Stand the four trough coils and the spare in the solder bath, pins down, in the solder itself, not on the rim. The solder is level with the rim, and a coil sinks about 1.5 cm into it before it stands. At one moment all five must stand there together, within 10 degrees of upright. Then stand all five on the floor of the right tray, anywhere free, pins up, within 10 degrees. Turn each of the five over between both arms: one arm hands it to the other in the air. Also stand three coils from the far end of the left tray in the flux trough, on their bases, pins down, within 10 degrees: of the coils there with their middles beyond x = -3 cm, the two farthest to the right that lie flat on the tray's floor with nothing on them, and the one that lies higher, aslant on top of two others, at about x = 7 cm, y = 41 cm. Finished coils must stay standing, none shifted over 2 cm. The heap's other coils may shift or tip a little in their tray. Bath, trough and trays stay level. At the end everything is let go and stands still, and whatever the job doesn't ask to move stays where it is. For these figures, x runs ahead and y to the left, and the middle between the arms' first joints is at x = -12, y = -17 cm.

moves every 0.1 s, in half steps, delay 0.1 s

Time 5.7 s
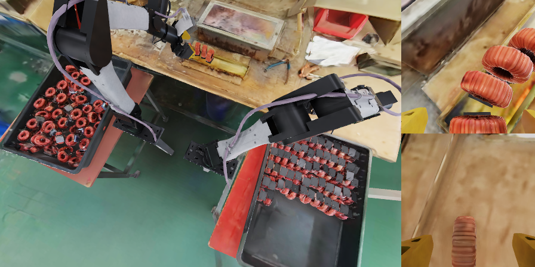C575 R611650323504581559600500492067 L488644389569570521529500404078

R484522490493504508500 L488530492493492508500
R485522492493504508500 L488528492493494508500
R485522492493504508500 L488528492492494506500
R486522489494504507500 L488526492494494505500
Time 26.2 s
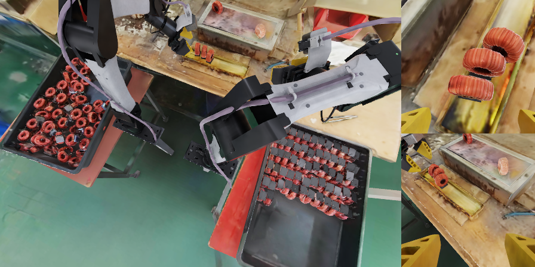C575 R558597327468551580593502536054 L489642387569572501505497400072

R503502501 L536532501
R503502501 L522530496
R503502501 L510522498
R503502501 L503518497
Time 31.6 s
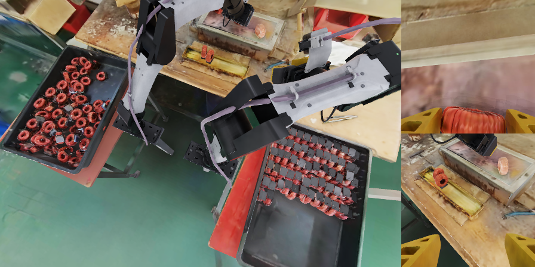C575 R558598327467551580593503536054 L539630411531576557587502451051

L501450513508496490490
L500450509507498490490
L498452510507498492490
L498454510507498492490
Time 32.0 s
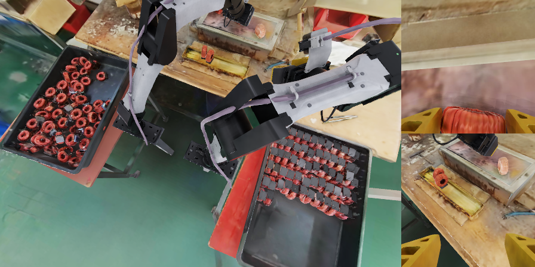C575 R558598327467551580593503536054 L540630412530575558588501453051

L498452510507498492490
L498452510507498492490
L498452510507498492490
L496452511507498492490
L496452511507496492490
L500454509507498492490
L500454509507498492490
L498454510507498492490
L498454510507498492490
L500454509507498492490
L500500500500500500490
hold
hold
L497498503
L497498503
L500500500
L502500499
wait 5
L495500504503500497490
L493498508506498495490
L490498507505498496490
L486496502503498497490
L487496501
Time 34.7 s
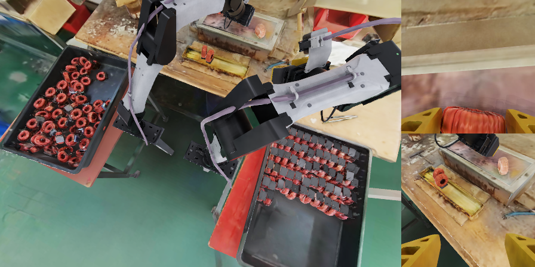C575 R558598327467551580593503536054 L541631413533572561588500453051

L488498499
L488498499
L488498499
L488498499
L488498499
L488498499
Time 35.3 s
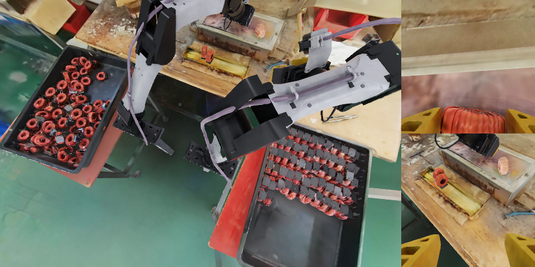C575 R558598327467551580593503536054 L541631413533572561588499453051

L488498499
L489498501
L492498502
L492498502
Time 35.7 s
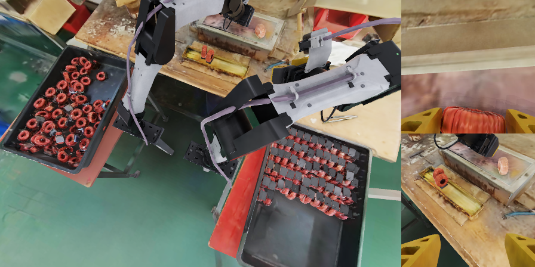C575 R558598327467551580593503536054 L541631413533572561588499453051

L492498502
L492498502
L492498502
L492498502
L492498502
L494498501
L494498501
L496498502
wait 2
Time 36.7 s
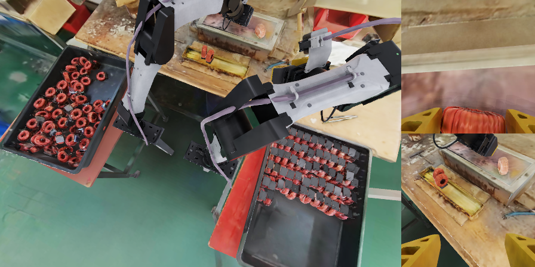C575 R558598327467551580593503536054 L540631413533572561589499454051

hold
L500498500501500502520
L500498500501500502520
L501496502500500500516
L506490504
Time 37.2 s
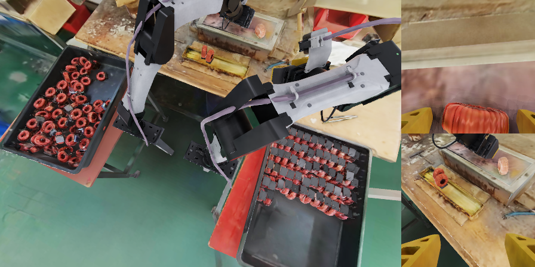C575 R558598327467551580593503536054 L539632413532573560589500454070

L510490502
L512490501
L511488499
L511488499
L507480492
L504472485
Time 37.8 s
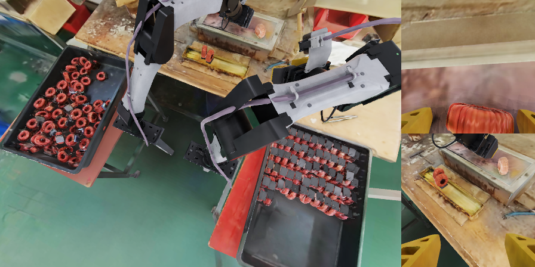C575 R558598327467551580593503536054 L538632413531574560589500454070

L496444469
L491410458506502495500
L483386455507508497500
L475382456507514501500
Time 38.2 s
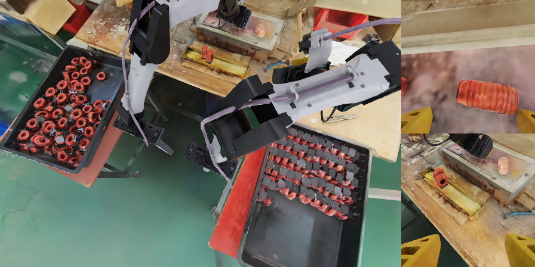C575 R558598327467551580593503536054 L534629409529576558589501454070

L460424461498536514500
L449464471491556524500
L434502478486580526500
L426520477482594524500
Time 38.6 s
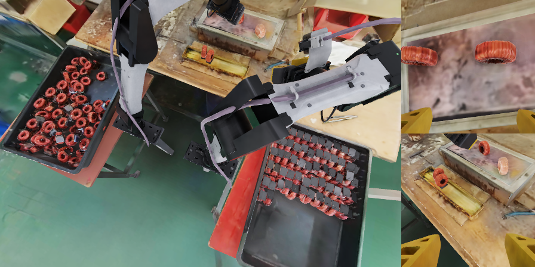C575 R558598327467551580593503536054 L522621402527584548581508441070

L427522461482606513500
L436518448483614501500
L447502439486616484500
L454488435490614469500
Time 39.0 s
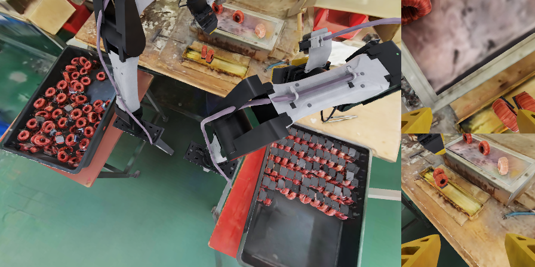C575 R558598327467551580593503536054 L505627399529593523554504416070

L463472435498606453500
L469460437505600440500
L484468452512584435500
L498480468517572432500
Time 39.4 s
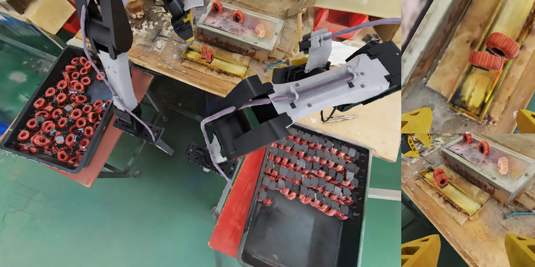C575 R558598327467551580593503536054 L489629389547588491505487401070

L523514483516552444500
L540542492513538457500
L553552495508524470500
L558558491501514479500
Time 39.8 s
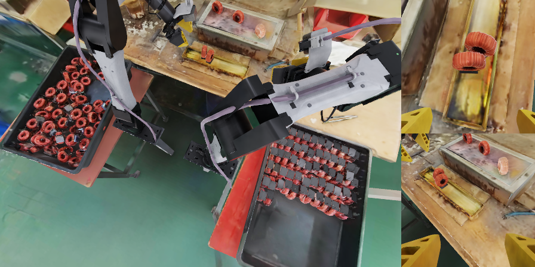C575 R558598327467551580593503536054 L487633387562576483480495402070

L550550490495510485500
L546538485490508489500
L539516493496506491500
L534502497498504492500
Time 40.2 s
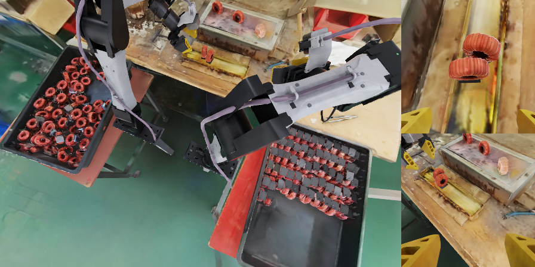C575 R558598327467551580593503536054 L490639386565574482477497403070

L530502497498504492500
L528502498498504492500
L527502501498504492500
L526502499498504492500
L526502499498504492500
L526502499498504492500
L526502499498504492500
L527502501498504492500
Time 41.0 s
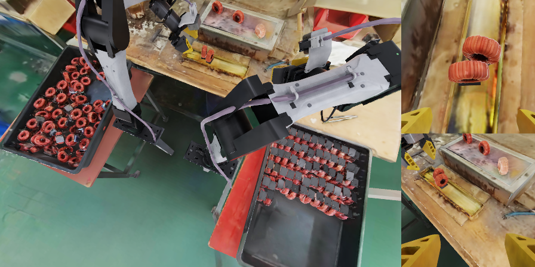C575 R558598327467551580593503536054 L491639386565574482476497403070

L522502501497502493500
L516504501
L511504504
L511504504
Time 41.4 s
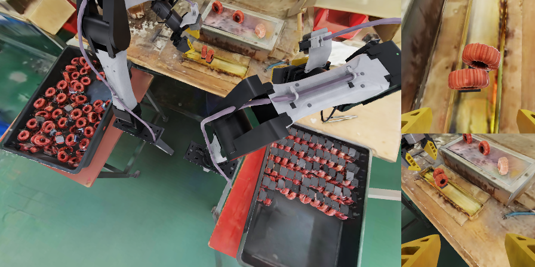C575 R558598327467551580593503536054 L493638385566573481475498403070

L511504504
L511504504
L511504504
L511504504
L511504504
L508502503
L506500504
L504496505
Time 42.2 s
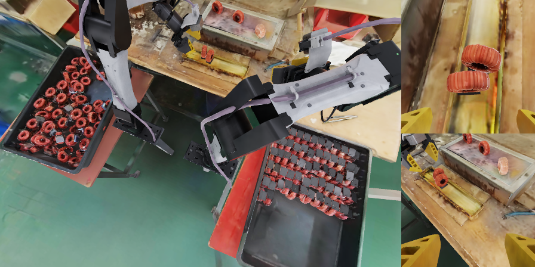C575 R558598327467551580593503536054 L494639385567572480475496403070

L503496505
L503496505
L503496505
L503496505
L503496505
L503496505
L502496504
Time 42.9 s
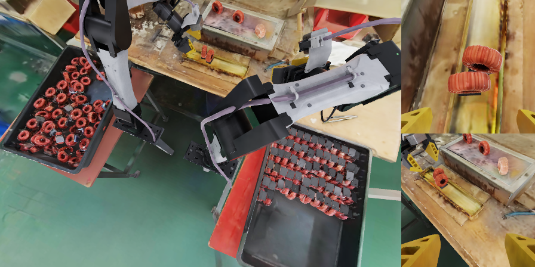C575 R558598327467551580593503536054 L494639385567572480475496403070

hold
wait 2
L505504497502488499500
L512508492502476499500
L514516474493472503500
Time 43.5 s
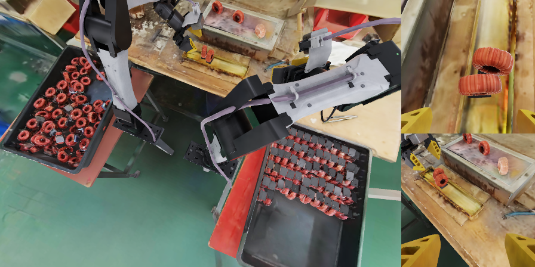C575 R558598327467551580593503536054 L496641388569571485477501403070

L513510467491474504500
L518512476494480505500
L519524480494486507500
L514524483495490509500
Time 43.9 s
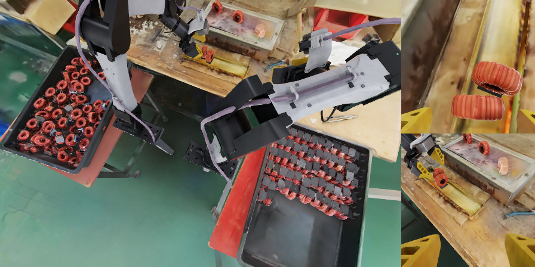C575 R558598327467551580593503536054 L501644385571569490486500401070

L507524486495494509500
L495522489495494509500
L490520492497494508500
L490522492497496508500
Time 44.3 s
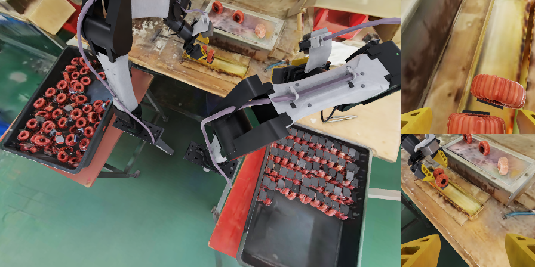C575 R558598327467551580593503536054 L505645384571569491488499401070

L489522490498496510500
L489522490498498510500
L489522490497498508500
L487520491497498508500
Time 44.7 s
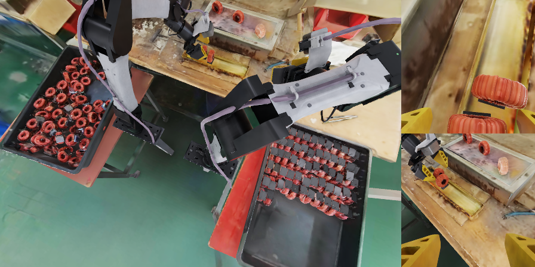C575 R558598327467551580593503536054 L505645385571570491489499401070

L487522491497498508500
L487522491497498508500
L487522491497498508500
L487522491497498508500
L487522491497498508500
L490518492499498507500
L493512494
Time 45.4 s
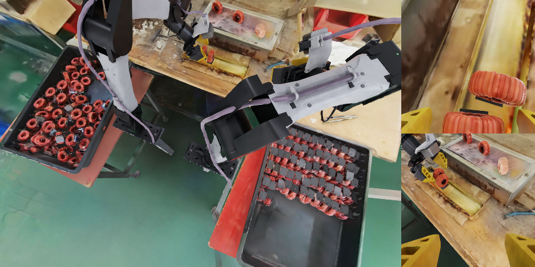C575 R558598327467551580593503536054 L504647384570571491489498401070

L497504497
hold
hold
hold
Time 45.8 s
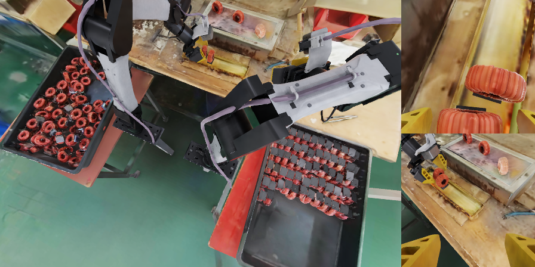C575 R558598327467551580593503536054 L503648383569572491490497401070

L497498499500500500460
L498498501500500500460
L500496500500500500460
L500496500500500500460
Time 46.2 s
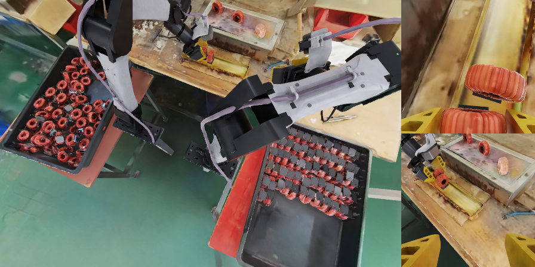C575 R558598327467551580593503536054 L503648383569572491490497401050

L500496500500500500460
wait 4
L498490501
L499482503
L497452508
L493422514
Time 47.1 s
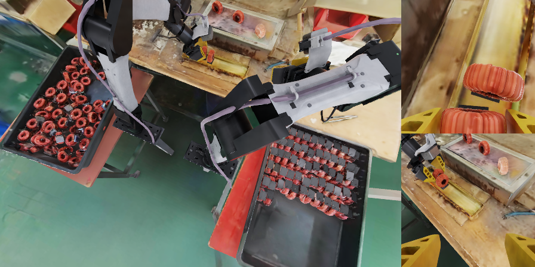C575 R558598327467551580593503536054 L503648382568573489490495401050

L498388525510494498490
L506360532517488494490
L522354529519472498490
L536354525518458501490
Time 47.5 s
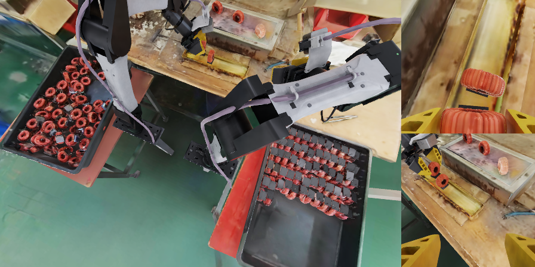C575 R558598327467551580593503536054 L502640382565575487492490401050

L554370521511438499490
L566384522508424498490
L568408541504404498490
L569422558501390497490
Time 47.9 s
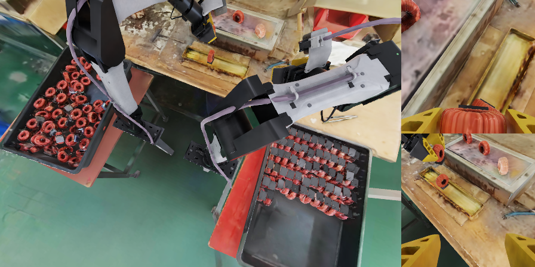C575 R558598327467551580593503536054 L511624384564577507514498401050

L568442574504382494490
L569464587507378492490
L553506590507392492490
L538526592512406492490
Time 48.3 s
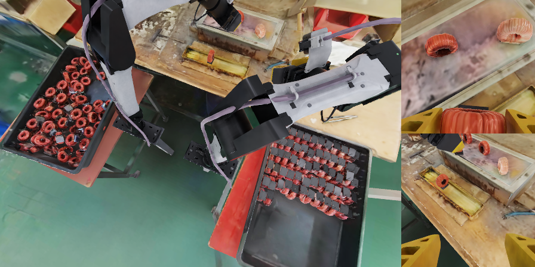C575 R558598327467551580593503536054 L529616390551577540563499422050

L515528590515432493490
L505522586515454493490
L498506567513472494490
L500494553514482496490
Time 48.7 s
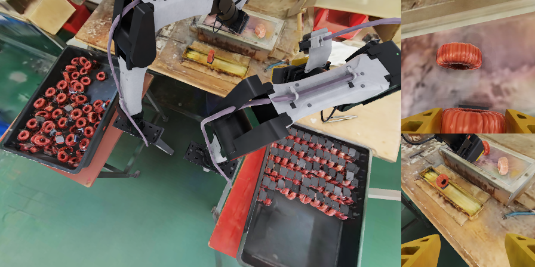C575 R558598327467551580593503536054 L534626398536576554582501443050

L500476533510490493490
L499470518507496492490
L499468516507496492490
L499468516507496492490
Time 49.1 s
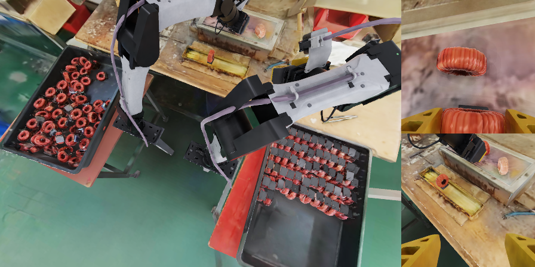C575 R558598327467551580593503536054 L535628400535575556584501446050

L499468516507496492490
L498468514507498492490
L498468514507498492490
L498470514506498495490
L498470514506498495490
L498470514506498495490
L498470514506498495490
L498470514506498495490
L498470514506498495490
L498470514506498495490
L498470514506498495490
L497470512506498495490
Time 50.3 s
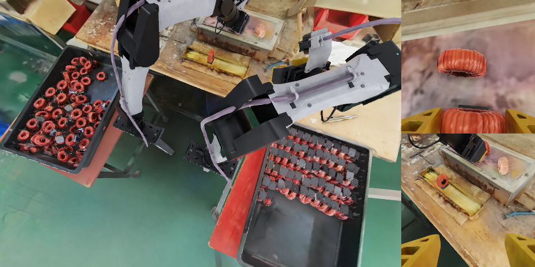C575 R558598327467551580593503536054 L535628401535575556584500446050

L498474510506498495490
L500480504505498496490
L502480504
L499482503
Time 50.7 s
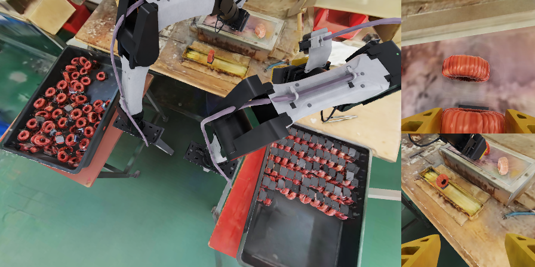C575 R558598327467551580593503536054 L535627402536574557585500447050

L499480503
L499482503
L499480503
L499480503
L499482503
L499482503
L499482503
L499482503
L499490503
L499500503
L497514499
L491530495
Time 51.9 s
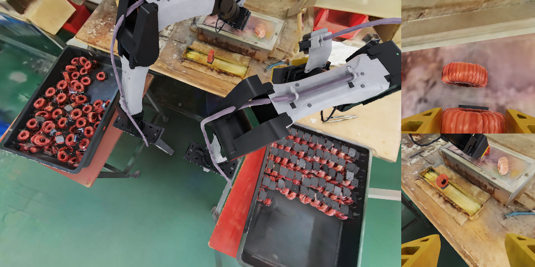C575 R558598327467551580593503536054 L536625403538572559585499447050

L488538492
L488534492
L490524493
L490522493
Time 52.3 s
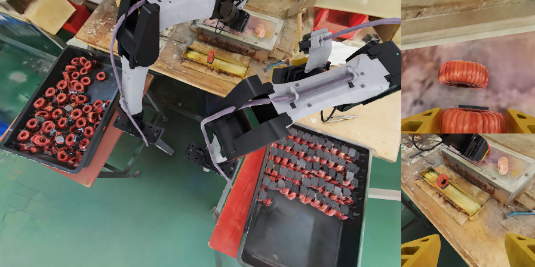C575 R558598327467551580593503536054 L536628403538571559585499447050

L490520492
L490520492
L488520492
L490518493
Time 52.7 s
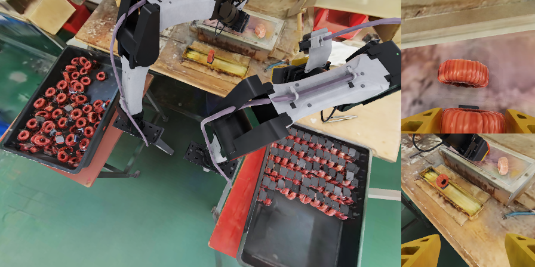C575 R558598327467551580593503536054 L536629403538571559585499447050

L490518493
L490516493
L490516493
L490516493
L490516493
L490516493
L491512495
L494506496
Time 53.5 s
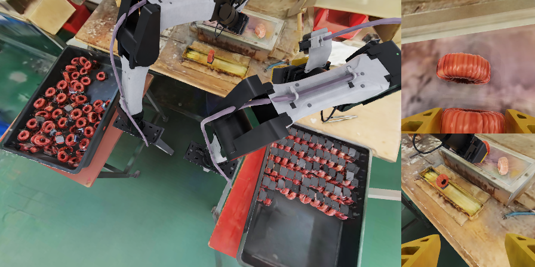C575 R558598327467551580593503536054 L535631402537573558585499447050

L497498499
L497496499
L497496499
L497496499
L497496499
L497494499
L497496499
L497494499
L497496499
L497496499
L497496499500500500524
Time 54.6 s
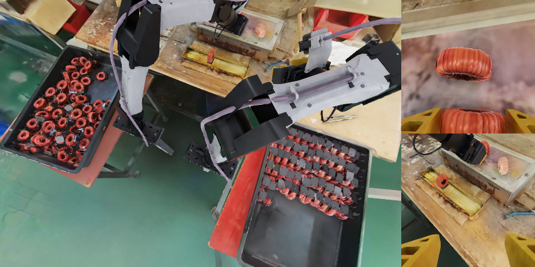C575 R558598327467551580593503536054 L535632402537573558585500447050

L497496499500500500524
L497494499500500500520
hold
hold
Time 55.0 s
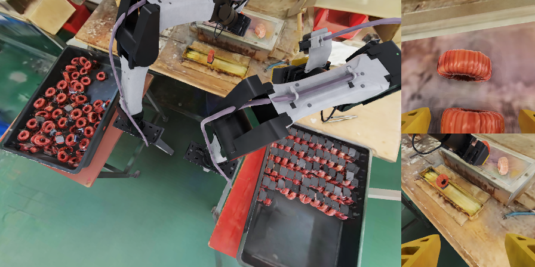C575 R558598327467551580593503536054 L535631402537572558585499447073

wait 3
L494494492
L489484485
L479458470
L474438457
L467430453499508507500
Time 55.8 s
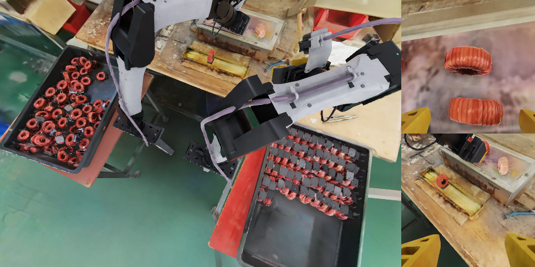C575 R558598327467551580593503536054 L532626400536573558585500447073

L462432456499514512500
L457470465492538526500
L458498476489558534500
L454526482483582534500
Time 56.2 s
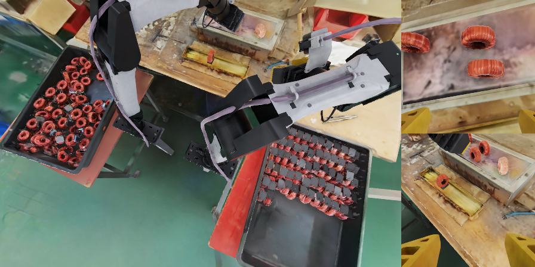C575 R558598327467551580593503536054 L522618392532579552580506441073

L451542481479600532500
L455542470478612519500
L463542464477618506500
L471534456478618490500
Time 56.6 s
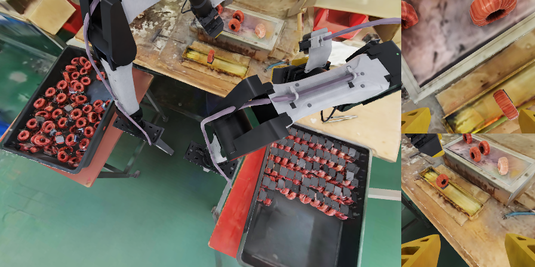C575 R558598327467551580593503536054 L507622390532591526549507413073

L478528457478616477500
L482514457483610459500
L487504462486604447500
L497506475494588439500
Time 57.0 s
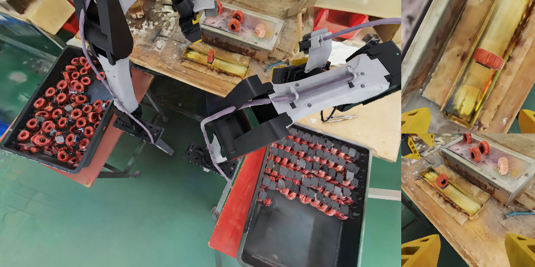C575 R558598327467551580593503536054 L496624384542590494502493400073

L510516489499574436500
L530548497499554445500
L540578497496538458500
L547590487489524472500
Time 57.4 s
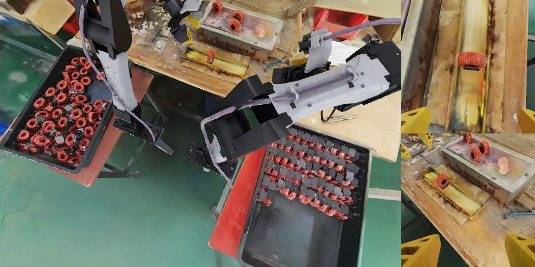C575 R558598327467551580593503536054 L493626384558579479469498405073

L547590478485514483500
L541568474483508488500
L538552472482506491500
L531532477483504492500
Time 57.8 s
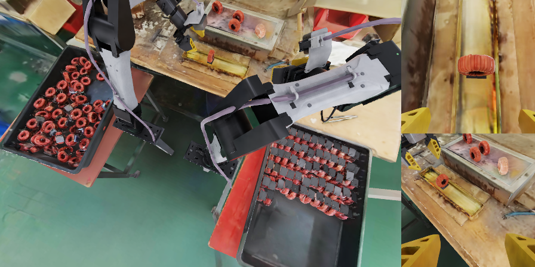C575 R558598327467551580593503536054 L497636384562575477463502407073

L525518482486504493500
L522518485487504495500
L520518486487502495500
L520516486487502495500
L520518486487502495500
L520518486487502495500
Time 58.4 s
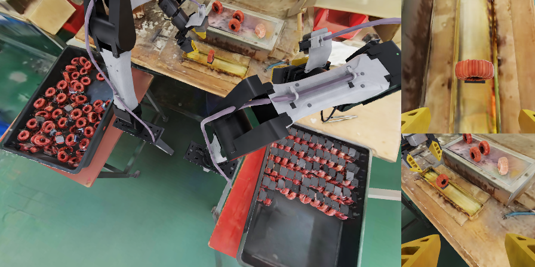C575 R558598327467551580593503536054 L498637383562575476463502407073

L518518487489504494500
L518518487489504494500
L518518487489504494500
L518518487489502494500
L518518487489502494500
L516518488489502494500
L515518489487502495500
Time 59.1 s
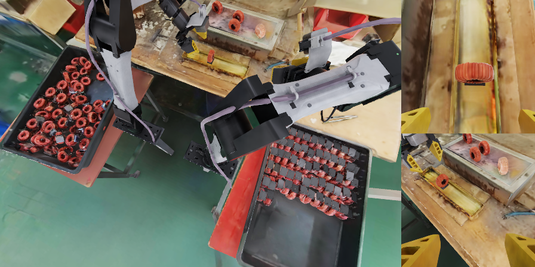C575 R558598327467551580593503536054 L499637383563574476462502407073

L513518490487502495500
L513518490488502497500
L514518491489502496500
L514518491489502496500
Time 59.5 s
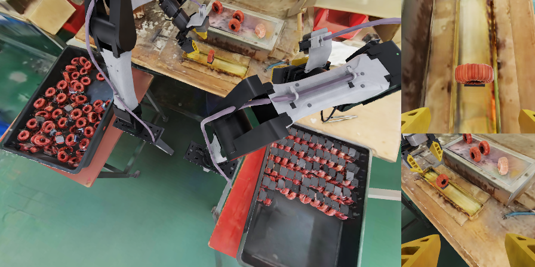C575 R558598327467551580593503536054 L499637382563574476462501407073

L512518492489502496500
L511518490489502496500
L511518490489502496500
L513518490489502496500
L511518490489502496500
L526540486486500498500
L541562479482500499500
L552576469480500500500
L553580462479498503500
L541564465481496502500
